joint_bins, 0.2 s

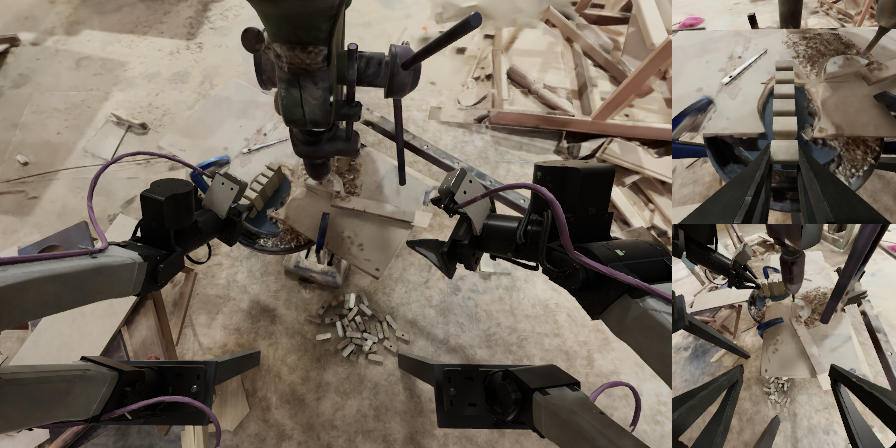R joints 7 65 39 -27 -40 -34, 264 -166 168, 38 70 -61, 84 -53 -9, 88. L joints -16 95 26 27 11 10, 344 181 41, 66 -38 -65, -51 -86 -1, 22. Camera 96 -15 612, 35 0 -94, 1 -100 1

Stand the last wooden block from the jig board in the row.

128 128 128 128 128 128 252 128 128 128 128 128 128 33
